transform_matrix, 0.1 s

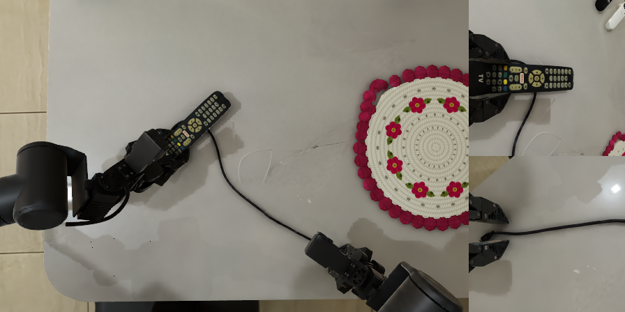R 117 -424 14, 0 0 -100, 81 -59 1, 28. L 371 -64 24, 42 -46 -78, -73 -68 1, 48. Camera 305 -158 902, 4 -4 -100, -1 -100 4
right matrix: 0.589 0.808 0.003 0.117 0.808 -0.589 -0.005 -0.424 -0.002 0.005 -1.000 0.014; gripper: 0.028
left matrix: 0.536 -0.733 0.419 0.371 -0.570 -0.681 -0.460 -0.064 0.622 0.007 -0.783 0.024; gripper: 0.048

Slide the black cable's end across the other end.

right matrix: 0.589 0.808 0.002 0.117 0.808 -0.589 -0.006 -0.424 -0.004 0.005 -1.000 0.013
left matrix: 0.537 -0.733 0.418 0.371 -0.570 -0.681 -0.460 -0.064 0.621 0.009 -0.783 0.025; gripper: 0.004
